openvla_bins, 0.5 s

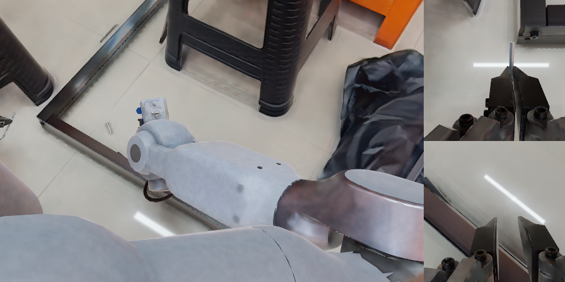R -113 32 932, -13 7 99, 98 -14 14, 17. L -464 -45 974, 27 -2 96, 85 47 -23, 3. Camera 951, 0 -45 -89

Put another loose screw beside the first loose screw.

166 151 112 121 135 149 45 128 128 128 128 128 128 0
